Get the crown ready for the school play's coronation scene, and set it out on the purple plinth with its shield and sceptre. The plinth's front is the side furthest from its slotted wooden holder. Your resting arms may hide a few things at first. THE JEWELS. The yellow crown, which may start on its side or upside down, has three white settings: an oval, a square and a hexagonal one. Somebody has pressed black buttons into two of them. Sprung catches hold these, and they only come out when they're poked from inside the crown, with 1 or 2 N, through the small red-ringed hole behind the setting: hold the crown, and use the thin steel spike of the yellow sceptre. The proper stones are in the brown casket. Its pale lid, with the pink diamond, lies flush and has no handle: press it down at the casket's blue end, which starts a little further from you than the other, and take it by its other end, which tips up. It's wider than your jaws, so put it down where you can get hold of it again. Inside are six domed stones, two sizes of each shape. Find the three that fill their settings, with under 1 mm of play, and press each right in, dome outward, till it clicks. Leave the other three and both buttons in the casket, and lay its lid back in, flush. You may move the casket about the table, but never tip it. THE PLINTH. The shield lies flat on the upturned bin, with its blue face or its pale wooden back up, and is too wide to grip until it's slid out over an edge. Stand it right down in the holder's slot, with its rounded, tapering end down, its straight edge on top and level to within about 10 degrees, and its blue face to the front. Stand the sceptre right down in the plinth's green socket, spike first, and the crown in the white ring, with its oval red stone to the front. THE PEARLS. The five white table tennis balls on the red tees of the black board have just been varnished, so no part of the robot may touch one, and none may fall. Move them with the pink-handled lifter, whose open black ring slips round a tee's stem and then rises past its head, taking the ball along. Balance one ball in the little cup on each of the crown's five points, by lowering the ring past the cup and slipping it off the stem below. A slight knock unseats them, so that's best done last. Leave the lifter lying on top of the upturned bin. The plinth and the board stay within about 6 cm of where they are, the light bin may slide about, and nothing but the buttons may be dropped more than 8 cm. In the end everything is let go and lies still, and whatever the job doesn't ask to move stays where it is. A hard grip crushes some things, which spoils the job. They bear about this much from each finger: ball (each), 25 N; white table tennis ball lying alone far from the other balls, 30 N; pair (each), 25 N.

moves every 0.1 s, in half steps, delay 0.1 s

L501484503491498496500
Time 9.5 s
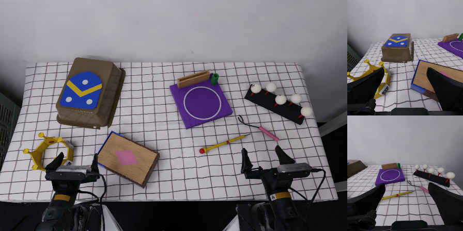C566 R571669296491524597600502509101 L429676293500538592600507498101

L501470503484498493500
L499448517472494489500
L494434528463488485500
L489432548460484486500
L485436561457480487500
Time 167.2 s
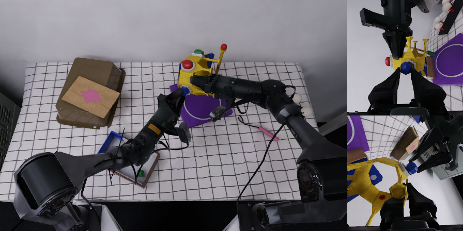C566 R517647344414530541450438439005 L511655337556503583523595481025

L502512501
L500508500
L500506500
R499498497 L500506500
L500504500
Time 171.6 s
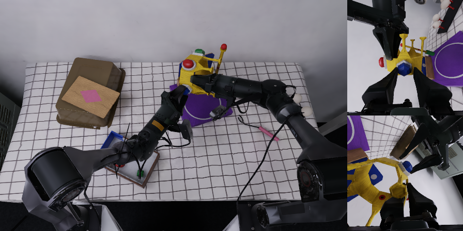C566 R518647345414529541450437440004 L513658341556505583522596480036

R504504502 L501496498
R504502502 L486496472
R504502502 L474496446501502498500
R501510498506496492497 L463492435491506496500
R503518503512494483497 L463482435480508491500
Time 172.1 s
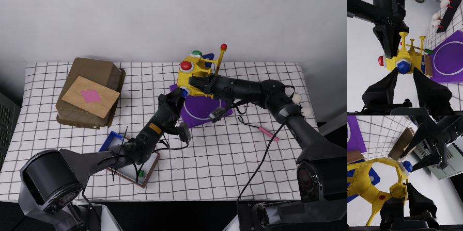C566 R515647342411529536454437437004 L507657335555507583523595477036

R506528507519490473497 L473476444468512488500
R506534505526484468497 L478480451459514488500
R507538508529480465497 L475484449451512491500
R508542510532478464497 L470488445450512495500
R512544512532478464497 L460490438451510497500
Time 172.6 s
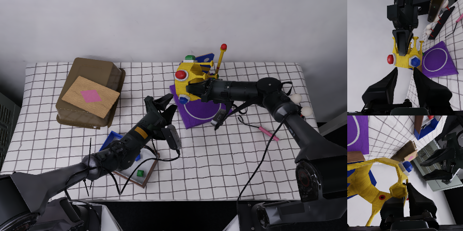C566 R514652338412540526456454423004 L502652327560524577529582452036

R514544513531478466497 L451488434452506500500
R517540516528480467497 L443490432455502502500
R519538517527480468497 L438494433459498503500
R517530521522486475497 L449498444468496503500
R519528522522488479497 L445500447472492505500
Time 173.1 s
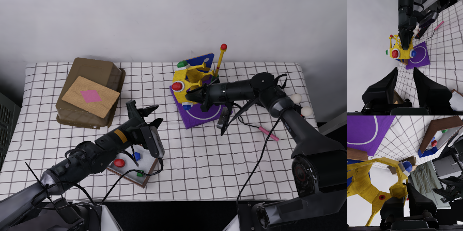C566 R515660335418555516467476409004 L490650314560547565531562427036

R518528523522488479497 L439500446473490507500
R520528524522488479497 L433502445474490510500
R519528526523488478497 L431504445474488510500
R521526527523486478497 L429506444474486508500
R521526527523486478497 L425508442474482508500
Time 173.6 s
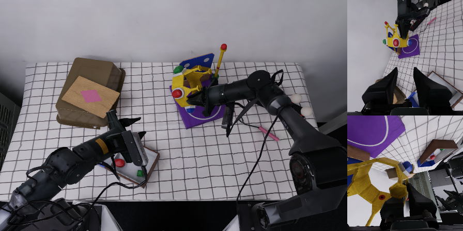C566 R516664334422562511476487404004 L478649305552561560534549420036

R518520528518492484497 L444506459483488508500
R518522528518492484497 L444508459485486509500
R520522529521488483497 L437508454485484509500
R523526528524486480497 L427510447482480510500
R520520529520490485497 L443508461487486509500
